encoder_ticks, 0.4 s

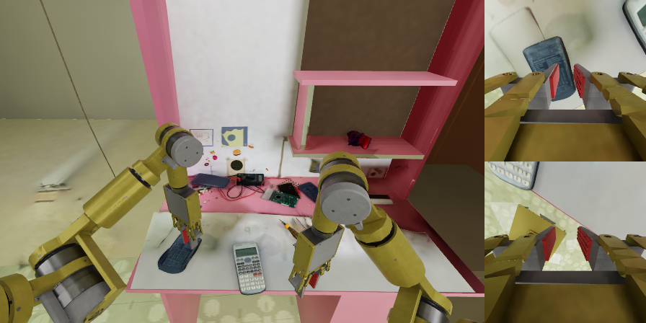R joints -52 108 -142 106 31 -139 -137, 376 -156 68, 1 1 -100, 53 -85 0, 34. L joints -144 -108 131 -69 -26 118 -15, 518 160 56, 0 -1 -100, -59 -80 0, 23. Torso joints 134. Base. Camera 55 -1 629, 85 1 -53, 1 -100 0
1460,3271,437,3259,2400,470,492,34,415,820,3536,1267,1749,3389,1875,23,134,0,0,2048

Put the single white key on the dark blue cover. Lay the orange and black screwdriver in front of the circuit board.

1460,3271,437,3259,2400,471,492,36,415,820,3536,1268,1749,3389,1875,23,134,20,0,2047
